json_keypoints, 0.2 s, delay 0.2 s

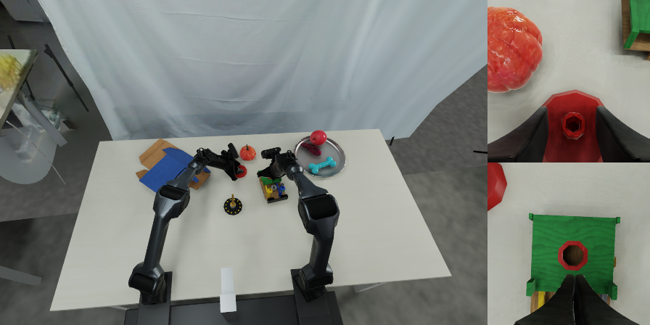R 430 -181 90, 30 6 -95, 22 -98 0, 0. L 506 -34 31, 22 -66 -71, -94 -33 1, 37. Camera -149 -11 1054, 56 -4 -83, -3 -100 3
{"right": {"points": [394.6, -189.0, 204.4, 428.0, -171.7, 90.0, 432.4, -191.2, 90.1]}, "left": {"points": [479.3, 45.8, 116.5, 479.5, -43.0, 30.9, 533.1, -24.5, 30.6]}}

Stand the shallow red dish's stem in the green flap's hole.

{"right": {"points": [394.6, -189.1, 204.4, 427.9, -171.8, 90.0, 432.4, -191.3, 90.1]}, "left": {"points": [479.3, 44.1, 114.7, 482.1, -43.2, 28.4, 531.0, -26.5, 28.6]}}
